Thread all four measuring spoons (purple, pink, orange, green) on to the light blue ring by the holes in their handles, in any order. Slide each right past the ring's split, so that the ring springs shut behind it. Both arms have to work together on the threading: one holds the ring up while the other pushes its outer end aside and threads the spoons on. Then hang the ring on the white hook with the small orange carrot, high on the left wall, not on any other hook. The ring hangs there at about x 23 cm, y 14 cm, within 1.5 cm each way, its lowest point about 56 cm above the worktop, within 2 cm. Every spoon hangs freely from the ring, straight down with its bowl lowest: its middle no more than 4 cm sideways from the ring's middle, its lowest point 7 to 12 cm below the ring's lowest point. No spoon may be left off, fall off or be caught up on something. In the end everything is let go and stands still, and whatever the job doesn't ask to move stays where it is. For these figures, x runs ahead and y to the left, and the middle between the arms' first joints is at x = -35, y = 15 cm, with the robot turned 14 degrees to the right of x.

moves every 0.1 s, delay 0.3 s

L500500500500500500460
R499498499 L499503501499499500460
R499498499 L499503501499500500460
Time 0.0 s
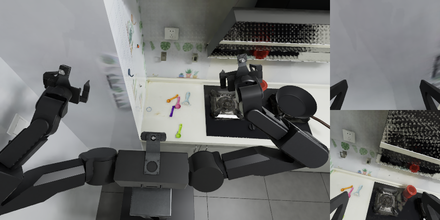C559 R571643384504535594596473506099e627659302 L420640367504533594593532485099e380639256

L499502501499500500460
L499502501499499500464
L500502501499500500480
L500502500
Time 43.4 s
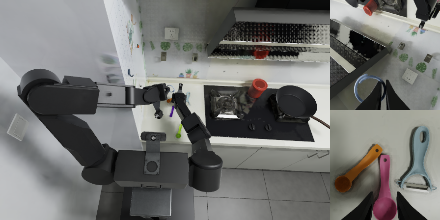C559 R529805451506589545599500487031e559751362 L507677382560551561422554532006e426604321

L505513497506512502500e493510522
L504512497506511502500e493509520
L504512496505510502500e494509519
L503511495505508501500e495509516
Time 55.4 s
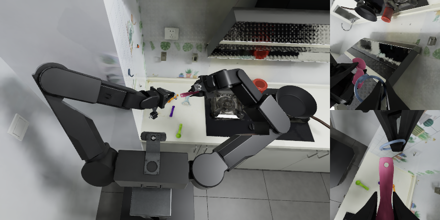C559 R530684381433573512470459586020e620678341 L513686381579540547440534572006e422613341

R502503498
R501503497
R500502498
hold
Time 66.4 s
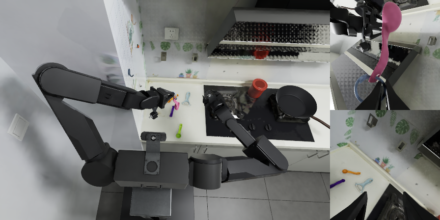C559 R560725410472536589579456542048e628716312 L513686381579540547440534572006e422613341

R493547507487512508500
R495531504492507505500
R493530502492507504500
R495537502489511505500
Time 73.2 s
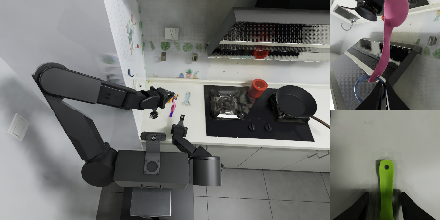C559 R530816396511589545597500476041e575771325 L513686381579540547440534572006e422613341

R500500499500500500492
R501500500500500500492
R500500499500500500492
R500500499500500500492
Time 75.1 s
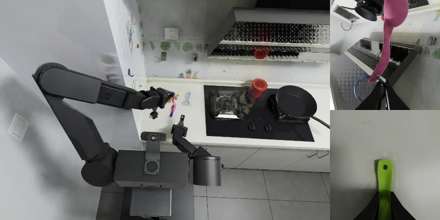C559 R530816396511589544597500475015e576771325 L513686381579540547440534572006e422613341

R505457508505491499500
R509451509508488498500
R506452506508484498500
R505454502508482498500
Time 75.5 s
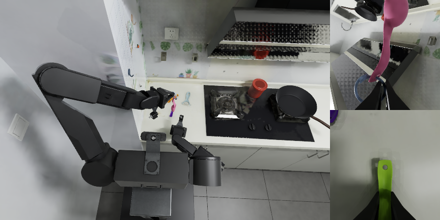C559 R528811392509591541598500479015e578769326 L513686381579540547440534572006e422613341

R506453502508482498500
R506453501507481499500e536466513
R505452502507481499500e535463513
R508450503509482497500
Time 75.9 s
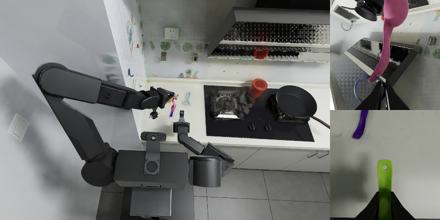C559 R530793393500586550600498504015e591759330 L513686381579540547440534572006e422613341

R505453500508482498500
R506454500507482499500
R509451503508483498500
R510450504509483498500
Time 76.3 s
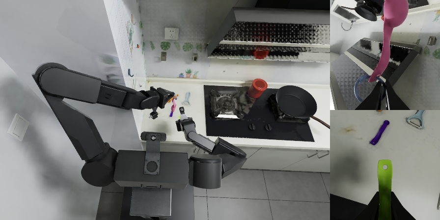C559 R530779392488584554596495529015e601749332 L513686381579540547440534572006e422613341

R507452502508482499500
R509452502509484498500
R510452503509484497500
R508452501508483498500e521459495
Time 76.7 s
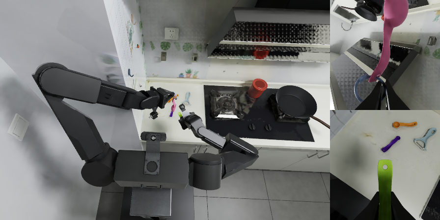C559 R530762391471580553582492557015e613735332 L513686381579540547440534572006e422613341

R510452503509484498500
R510453503509484497500
R510455503508485497500
R510455505508485498500
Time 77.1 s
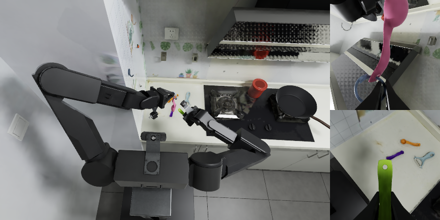C559 R531747390460576550566486574015e619723331 L513686381579540547440534572006e422613341

R513456508508486498500
R514456509507487498500
R512456508507487498500
R511455508507487498500
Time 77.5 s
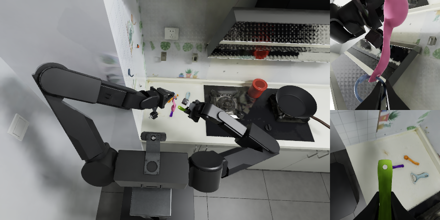C559 R531729387446573542538476590015e624711330 L513686381579540547440534572006e422613341

R511455507507486499500
R510455509507486499500e497485511
R509456508506486499500
R503454507507485501500
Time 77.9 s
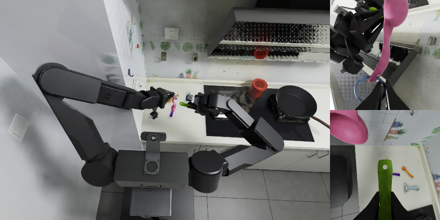C559 R533716386439572533516470594015e625704331 L513686381579540547440534572006e422613341

R503454506507485500500
R502458504506485499500
R500461504505486500500e493463513
R495470500503490500500e495464507
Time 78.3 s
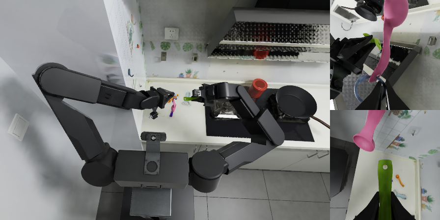C559 R536697385433571522488461591015e623695336 L513686381579540547440534572006e422613341

R494477497502495499500
R490488493502496500500
R489496495
R491498494e500486498
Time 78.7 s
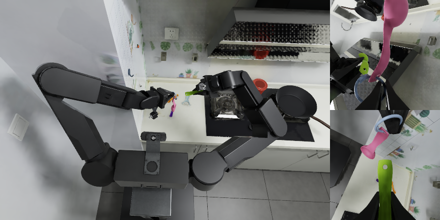C559 R535686384431571515474456586015e621686341 L513686381579540547440534572006e422613341

R492498493e501485496
R496497493502500497500
R496496493
R495498493
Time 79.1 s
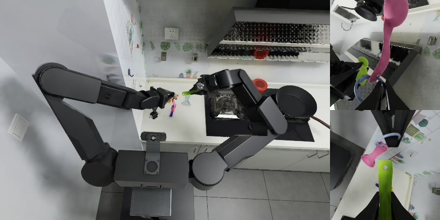C559 R531685383430570512472457586015e620683342 L513686381579540547440534572006e422613341

R497498495
R499498497
R501497498
R501497498
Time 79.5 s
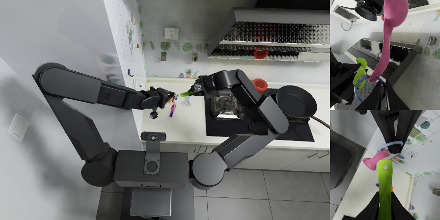C559 R529684382431571513472457586015e619681342 L513686381579540547440534572006e422613341

R500497498
R500498498
hold
hold
hold
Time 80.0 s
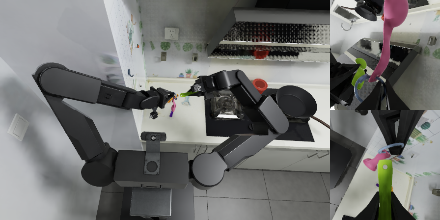C559 R529684381431571513471456585015e619680342 L513686381579540547440534572006e422613341

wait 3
R498501500500500500490
R495502499
R492502496
R492503495
R492503494
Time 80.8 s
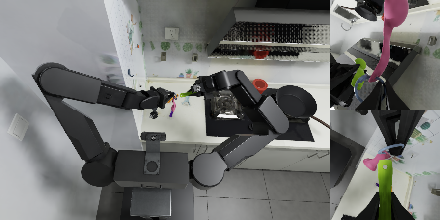C559 R529684381431571514472456585015e619680342 L513686381579540547440534572006e422613341

R491502494
R491501494e497495503
R492501495e498495503
R495501497
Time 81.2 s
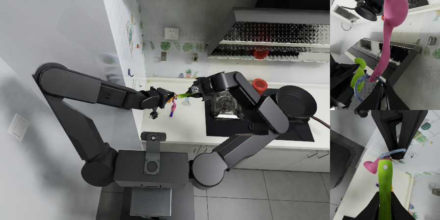C559 R527685380431571515473456586015e619680342 L513686381579540547440534572006e422613341

R495502498
R496502499
R497501499
R497501499
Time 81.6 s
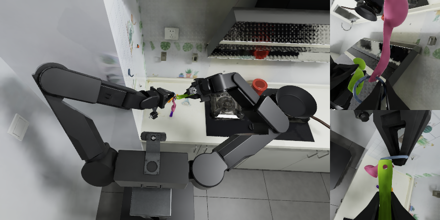C559 R525685379431571515472456585015e619679342 L513686381579540547440534572006e422613341

R497501499
R497501499
R498501499
hold
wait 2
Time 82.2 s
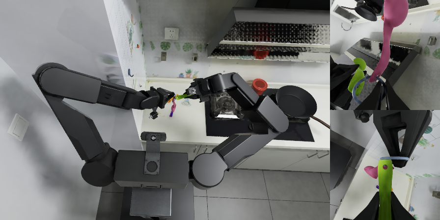C559 R524685378431571514472456585015e619679342 L513686381579540547440534572006e422613341

R499500500
R499500500
R498502499
R498503500
R498503500
R498504501
R499505501
R499505501
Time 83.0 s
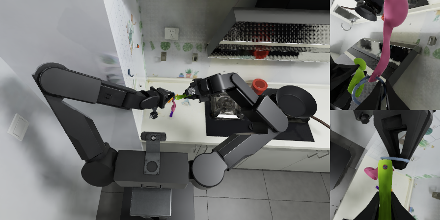C559 R523685378431571514472455585015e619679343 L513686381579540547440534572006e422613341

R499503501
R499502500
hold
hold
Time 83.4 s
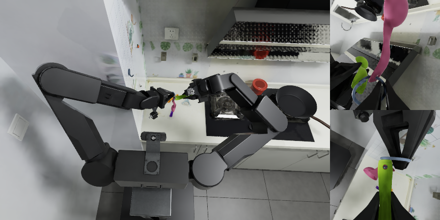C559 R523686379431571514471456585015e618680343 L513686381579540547440534572006e422613341

hold
hold
hold
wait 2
R500500501
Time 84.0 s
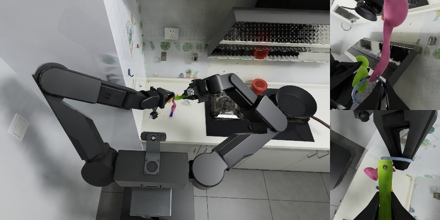C559 R523687379431571514471456585015e618680343 L513686381579540547440534572006e422613341

R500502501
R500503501
R500504501
R500503501505501501490
R499502501510503503490
R500501498512504504490
R502500497513505504490
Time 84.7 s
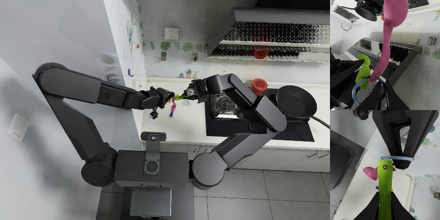C559 R523688380431571517472453584015e619682343 L513686381579540547440534572006e422613341

R503500495513505504490
R503500495513505504490
R503500496513505505490
R503501496513506505490
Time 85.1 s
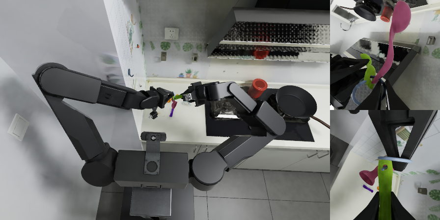C559 R521689381429563532479438576015e620686341 L513686381578540548439533572006e422613341

R503501496513507505490
R502501496513507505490
R502502496513507505490e505521489
R502502496512507506490e503522490
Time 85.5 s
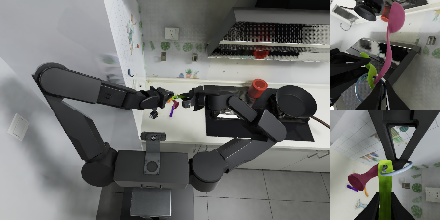C559 R521689381429550550490423564015e623693337 L513686381578540548439533572006e422613341

R501502496509505505490
R501502497507504503490
R502501498504502501490
R502502498
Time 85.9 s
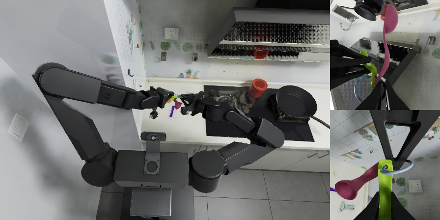C559 R521689381432532565504412547015e624701333 L513686381579540548439534572006e422613341

R502500499
R502500499
R502500499
R502500499
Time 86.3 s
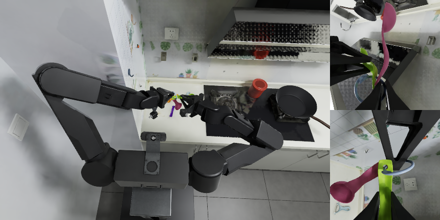C559 R521689381432529568506411544015e624703333 L513686381578540548439534572006e422613341

R502500499
R502500500
hold
hold
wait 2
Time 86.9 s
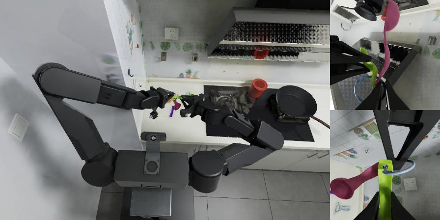C559 R521689380432529568506410544015e624703332 L513686381579540547440534572006e422613341

hold
hold
hold
hold
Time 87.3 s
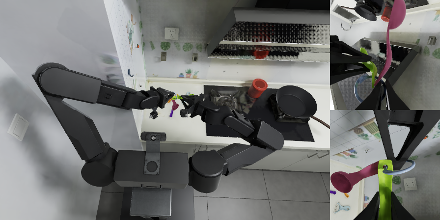C559 R521689380432529568506410544015e624703332 L513686381579540547440534572006e422613341

R501500500500501500527
R501500500500501500527
R501499498500500500521
R502499497
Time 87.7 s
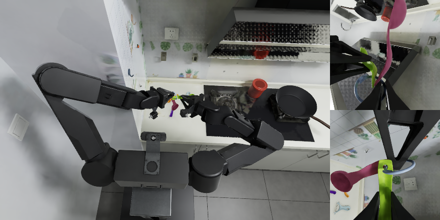C559 R521689380433529568506410544019e625702332 L513686381579540547440534572006e422613341

R507497493
R510495489
R515494487
R517494487500501502500
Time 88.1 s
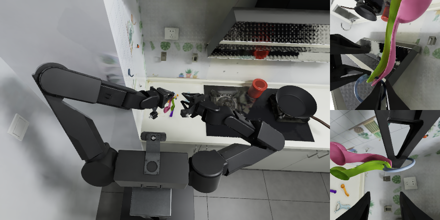C559 R522689380433529568506411544039e625702330 L513686381579540547440534572006e422613341

R515498497498503505526e508503475
R510503506496504508526e503510487
R502505519494505513515
R500508529493507515500
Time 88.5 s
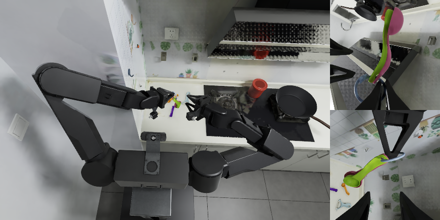C559 R529686375434527570509411544051e629700320 L513686381579540547440534572006e422613341

R496512532491506516500
R495515535490506517500
R495517536490506516500
R496520537489507515500
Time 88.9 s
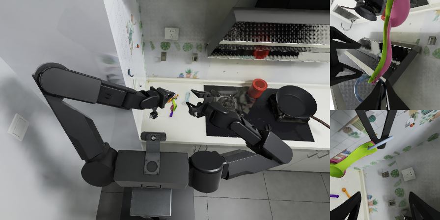C559 R530688383435519573530418548065e628706319 L513686381579540547440534572006e422613341

R497514524493504510500e486527515
R496516523493504509500e485528514
R498517530492507512500
R496515524493505510500
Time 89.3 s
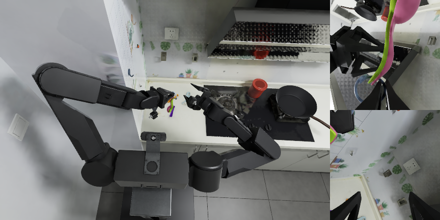C559 R529694395438515577548430553065e624716326 L513686381579540547440534572006e422613341

R496519524492505509500
R497522528491507510500
R495522525491505509500
R494524524491505508500
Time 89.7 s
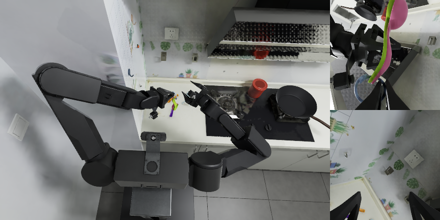C559 R530697403443512581561441552065e619725330 L513686381579540547440534572006e422613341

R496525528490508509500
R494525524490506509500
R493528523491505508500
R495529526490507508500
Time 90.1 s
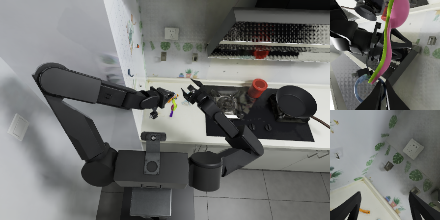C559 R530704413449514585573455551065e613732334 L513686381579540547440534572006e422613341

R493530524490506507500
R491530522491506507500
R493533523490508507500
R491534522489506507500
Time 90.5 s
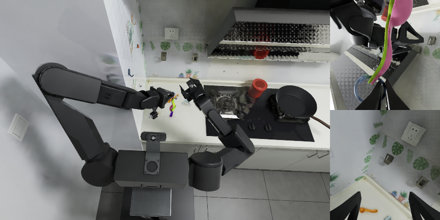C559 R529713422454518587581468549065e607739338 L513686381579540547440534572006e422613341

R490535521489506506500
R492536522489508506500
R488537520489507506500
R487540518488507505500
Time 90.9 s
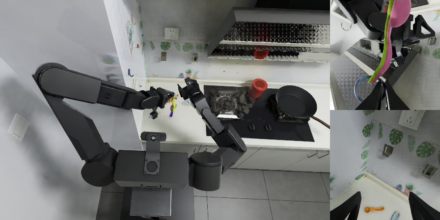C559 R528722429461523589587479544065e600744341 L513686381579540547440534572006e422613341

R488540518489508504500
R487540518489507504500
R486543516488507504500
R487543516488508503500
